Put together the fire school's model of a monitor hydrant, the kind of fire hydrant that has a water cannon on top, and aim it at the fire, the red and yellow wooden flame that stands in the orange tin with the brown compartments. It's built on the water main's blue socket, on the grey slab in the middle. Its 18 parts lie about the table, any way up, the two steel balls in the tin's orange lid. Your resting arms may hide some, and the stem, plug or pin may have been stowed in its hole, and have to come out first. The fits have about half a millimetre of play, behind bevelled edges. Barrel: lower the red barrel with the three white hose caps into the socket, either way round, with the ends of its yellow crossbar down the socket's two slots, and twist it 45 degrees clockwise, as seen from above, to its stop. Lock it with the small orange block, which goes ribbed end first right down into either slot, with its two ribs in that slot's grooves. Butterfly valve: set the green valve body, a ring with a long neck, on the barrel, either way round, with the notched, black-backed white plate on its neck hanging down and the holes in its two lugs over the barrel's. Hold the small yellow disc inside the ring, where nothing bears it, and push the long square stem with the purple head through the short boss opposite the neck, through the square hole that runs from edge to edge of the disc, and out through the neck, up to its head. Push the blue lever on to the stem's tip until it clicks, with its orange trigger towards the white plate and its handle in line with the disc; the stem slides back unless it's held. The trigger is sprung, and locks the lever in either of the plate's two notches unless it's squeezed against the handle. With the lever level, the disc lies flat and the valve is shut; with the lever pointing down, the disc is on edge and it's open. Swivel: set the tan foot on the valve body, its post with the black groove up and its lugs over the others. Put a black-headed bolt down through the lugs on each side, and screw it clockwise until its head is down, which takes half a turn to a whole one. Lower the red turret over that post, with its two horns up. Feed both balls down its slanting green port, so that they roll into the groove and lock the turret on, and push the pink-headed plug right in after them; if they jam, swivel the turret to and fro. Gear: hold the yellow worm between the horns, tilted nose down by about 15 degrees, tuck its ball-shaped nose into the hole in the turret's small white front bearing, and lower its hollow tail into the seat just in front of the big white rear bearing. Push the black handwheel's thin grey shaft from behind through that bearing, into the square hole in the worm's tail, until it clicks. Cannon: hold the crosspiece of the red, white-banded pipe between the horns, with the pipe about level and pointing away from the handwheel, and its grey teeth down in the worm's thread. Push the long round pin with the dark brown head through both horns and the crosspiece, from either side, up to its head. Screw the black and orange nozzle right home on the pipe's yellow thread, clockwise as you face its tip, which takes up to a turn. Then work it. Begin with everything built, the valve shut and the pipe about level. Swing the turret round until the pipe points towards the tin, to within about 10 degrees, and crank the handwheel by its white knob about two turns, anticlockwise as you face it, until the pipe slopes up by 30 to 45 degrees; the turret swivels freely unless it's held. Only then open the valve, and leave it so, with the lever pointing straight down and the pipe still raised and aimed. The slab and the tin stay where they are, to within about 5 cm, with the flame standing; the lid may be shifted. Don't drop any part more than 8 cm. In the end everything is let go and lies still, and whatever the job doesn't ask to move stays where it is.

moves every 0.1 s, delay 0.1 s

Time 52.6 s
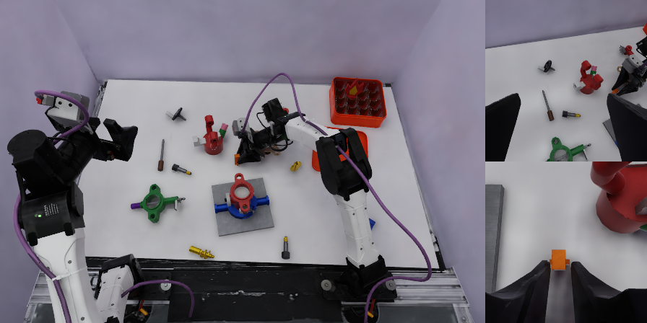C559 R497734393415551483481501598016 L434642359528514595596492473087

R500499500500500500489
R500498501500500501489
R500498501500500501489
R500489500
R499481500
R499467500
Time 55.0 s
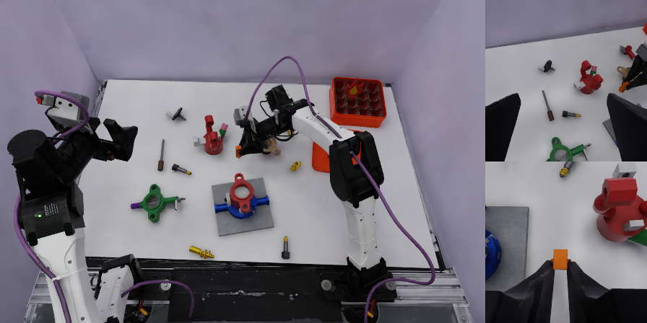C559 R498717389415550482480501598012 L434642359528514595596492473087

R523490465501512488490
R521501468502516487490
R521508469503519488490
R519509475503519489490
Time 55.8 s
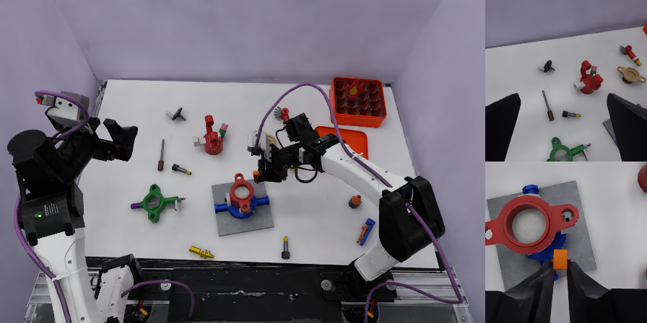C559 R513709361422563502505502600012 L434642359528514595596492473087

R513508487507526501490
R517515480506529504490
R515512479506531507490
R510511487506531510490
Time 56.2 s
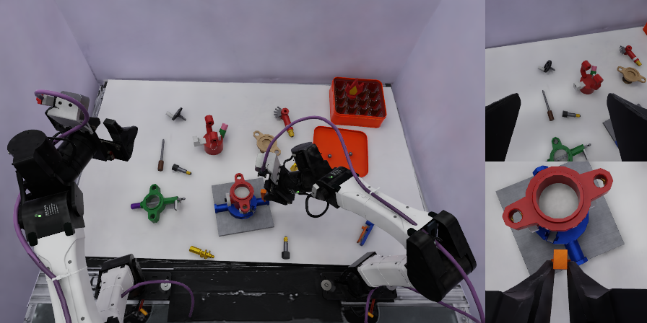C559 R518713349424563518523500597012 L434642359528514595596492473087

R507511492505530511490
R504508501505526510490
R500507506504522509490
R496505510505518508490
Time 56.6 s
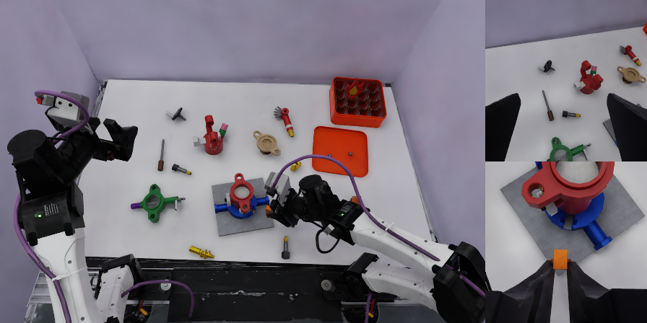C559 R521718340425558533541501591012 L434642359528514595596492473087

R495507509505515507490
R494506512505512505490
R493502516505510504490
R492500518505509503490
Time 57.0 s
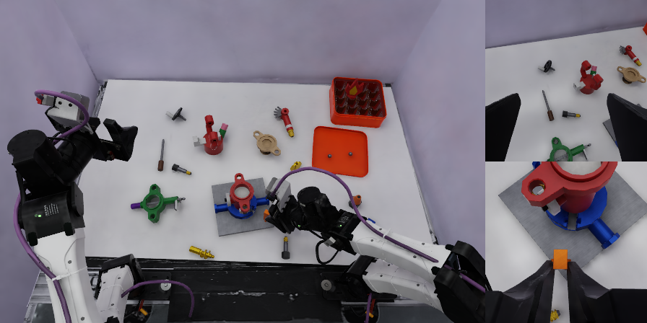C559 R520721338425554538548503588012 L434642359528514595596492473087

R492502517505508502490
R491502515505507502490
R491501515505506502490
R494499515505506502490
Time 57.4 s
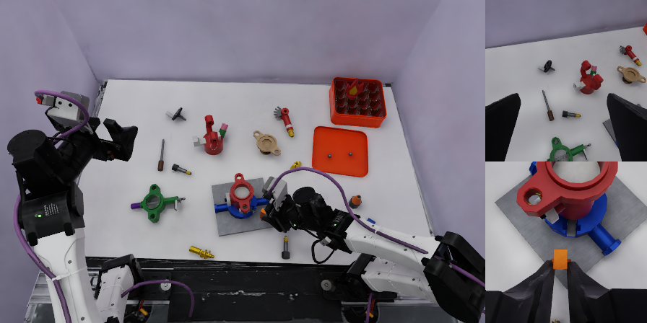C559 R518723340426554540549503587012 L434642359528514595596492473087

R496497514505506502490
R497495513505506502490
R498496512505506502490
R498496512504506502490
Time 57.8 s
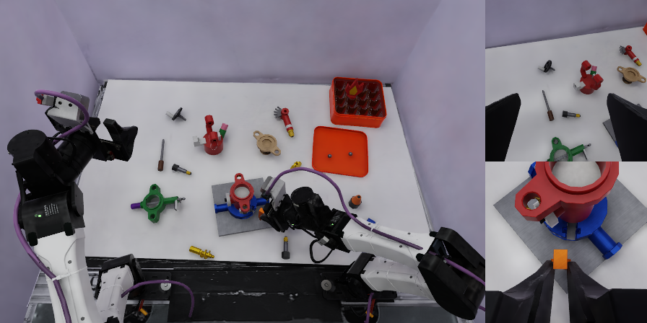C559 R517723340426554540549503587012 L434642359528514595596492473087

R498497512504506502490
R499497510504505501490
R500497508503504501490
R500498505502502501490
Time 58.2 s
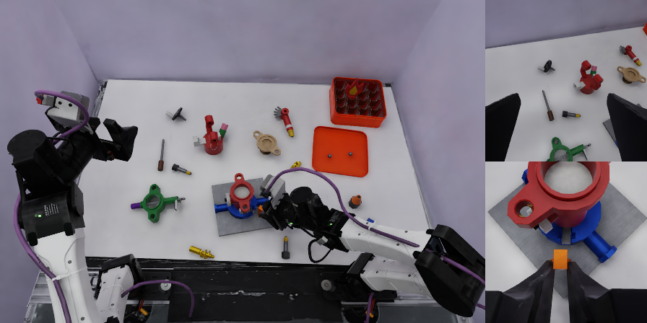C559 R516723342427552544552502585012 L434642359528514595596492473087

R501499502
R501501500
R502503499
R502503499
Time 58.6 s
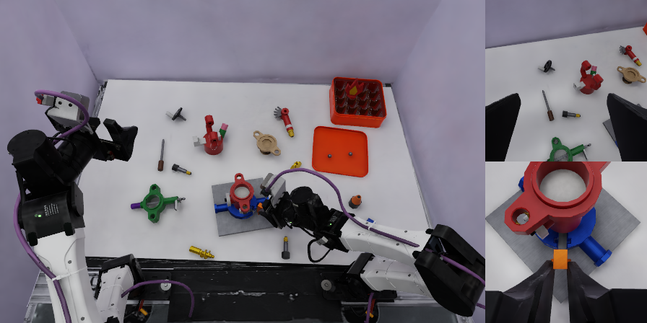C559 R516722343427550546554501584012 L434642359528514595596492473087

R501503499
R501503499
R501503499
R502502499
R501502499
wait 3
R497500502
R494500505501501500490
R491501508
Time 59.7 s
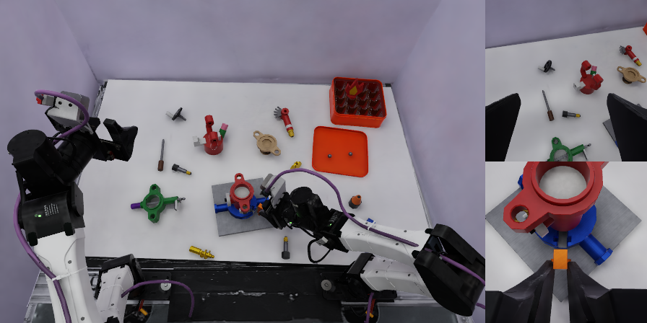C559 R516723343427551546554501584012 L434642359528514595596492473087

R488497510501501501490
R485492511502501502490
R483486512503501503490
R481482513504501504490
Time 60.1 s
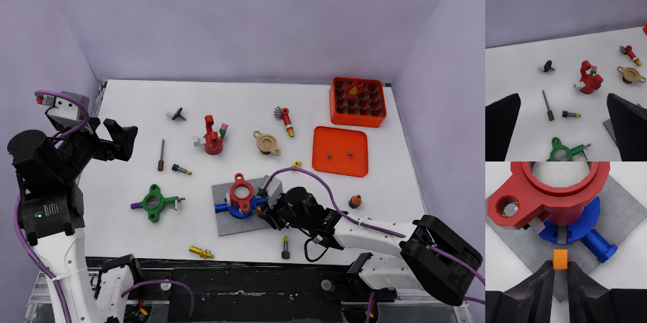C559 R516728344430555544554501584012 L434642359528514595596492473087

R482484511504500504490
R484488510503500504490
R486490509503500503490
R487489508503500503490
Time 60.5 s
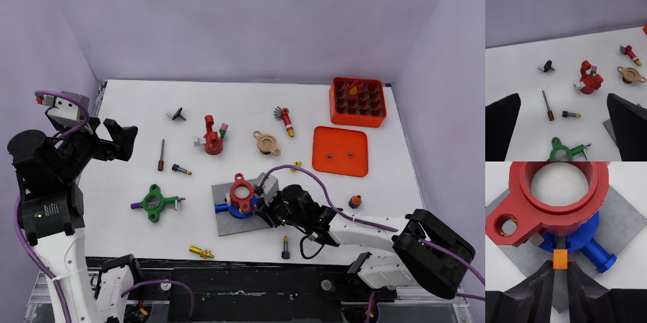C559 R514728345430555545554501584012 L434642359528514595596492473087

R487485508503500504490
R488483507504500504490
R488484506504500504490
R489484506503500504490
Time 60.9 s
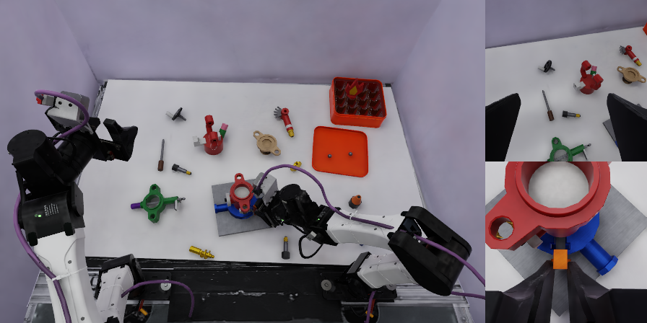C559 R513728346430556545554501584012 L434642359528514595596492473087

R489484506503500504490
R489485506503499504490
R489485506503499505490
R490485506504499505490
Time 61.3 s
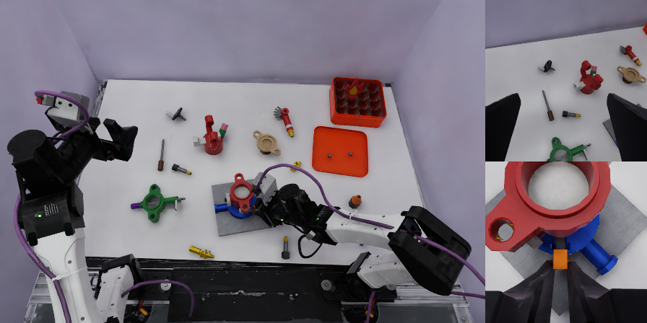C559 R513728346431557545555501584012 L434642359528514595596492473087

R490485506504500505490
R491486506504500505490
R491486506504500505490
R491486506504499505490
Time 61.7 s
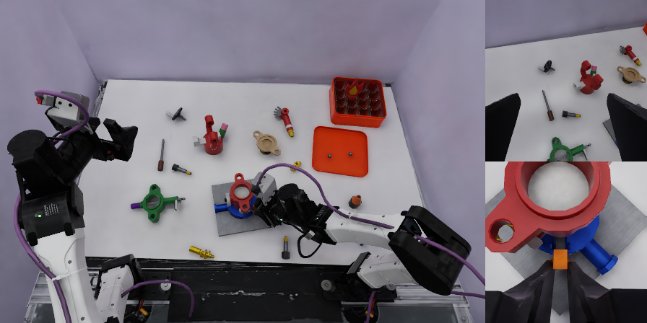C559 R513728346432557545555501583012 L434642359528514595596492473087

R491486506504499505490
R491486506504499505490
R492487506504499505490
R492487505504499505490
R492487505504499505490
R492487505504499505490
R492487505504499505490
R493488505504499505490
R493488505504499505490
R493488505504499505490
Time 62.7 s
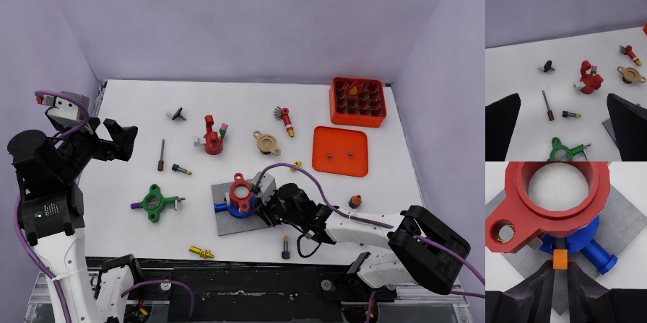C559 R513728346431557545555501583012 L434642359528514595596492473087

R493488505504499505490
R493489505503499504490
R494489504503499504490
R495491504503499503490
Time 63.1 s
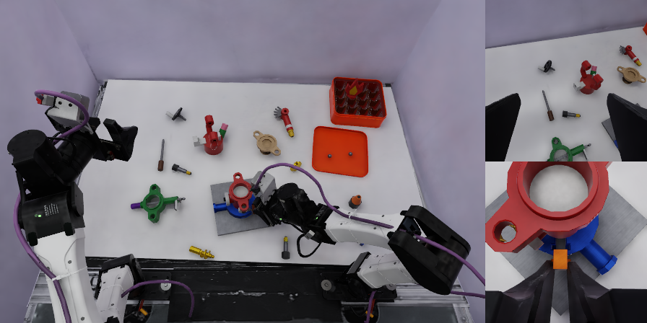C559 R512727347431556545555501583012 L434642359528514595596492473087

R496492503503499503490
hold
R510516493496500495490
R510516493496500495490
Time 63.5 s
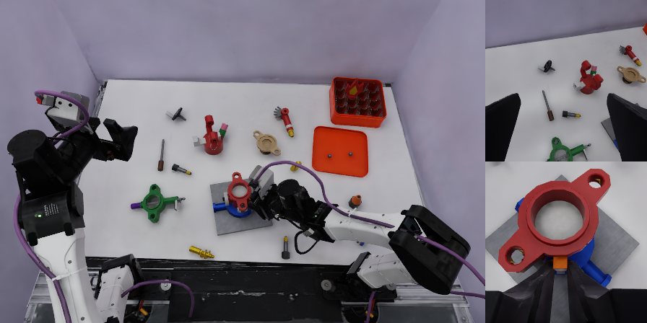C559 R508721349426548548554500584012 L434642359528514595596492473087

R508516494496500495490
R507515495497499495490
R505515497497499495490
R504515498497499495490
R504515498496499495490
R504515498496500495490
R504514497496500495490
